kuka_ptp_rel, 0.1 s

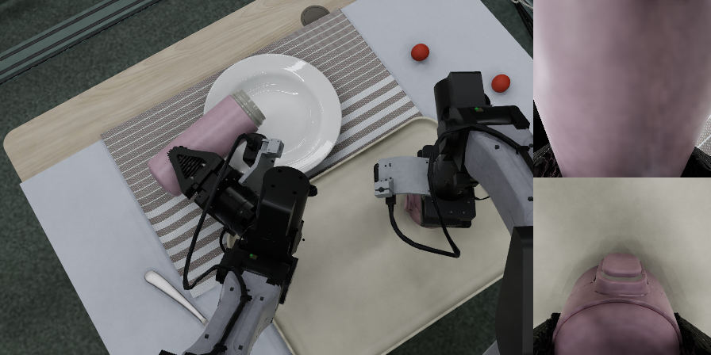R joints -30 100 62 -52 0 -86, 258 -377 32, 0 -1 -100, 83 -55 1, 65. L joints -50 134 87 21 -62 54, 472 -95 91, 94 24 -22, -16 -25 -95, 65. Camera 116 -6 956, 30 -19 -93, -52 -85 0

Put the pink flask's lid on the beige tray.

R: GRIP(23.6)
L: PTP_REL {A1 -0.11, A2 -0.18, A3 0.04, A4 0.03, A5 0.12, A6 -0.13}
L: GRIP(23.6)
